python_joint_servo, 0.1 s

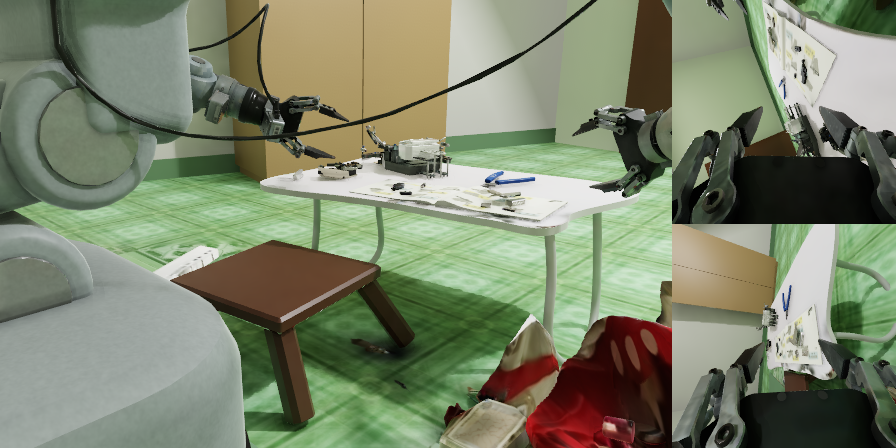R joints -9 21 -57 59 114 -41 -56, 536 -359 95, 47 82 -34, 5 -41 -91, 77. L joints 26 -23 46 -111 47 3 -4, 477 81 94, 63 -69 -35, -6 40 -91, 77. Camera -288 -665 232, 68 68 -28, 70 -71 -1
right.servo_j([-0.149, 0.373, -0.997, 1.025, 1.982, -0.717, -0.971])
right.gripper.move(0.077)
left.servo_j([0.446, -0.393, 0.809, -1.943, 0.813, 0.055, -0.071])
left.gripper.move(0.077)

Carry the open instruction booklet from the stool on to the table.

finish()
